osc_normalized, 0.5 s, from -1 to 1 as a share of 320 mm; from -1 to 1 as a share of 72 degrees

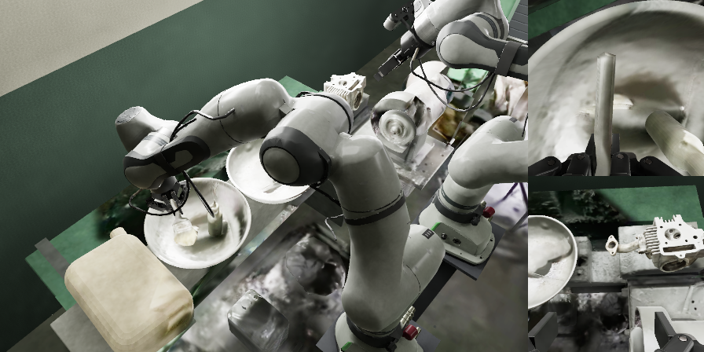R 346 -290 398, 48 0 -88, -1 -100 0, 88. L 599 335 117, -20 -6 -98, -36 -92 13, 15. Camera -53 671 1070, 44 -48 -76, -74 -67 0

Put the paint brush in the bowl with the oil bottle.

[0.000, 0.000, 0.000, 0.000, 0.000, 0.000, -0.99, -0.048, -0.014, -0.240, 0.000, 0.000, 0.000, 1.00]
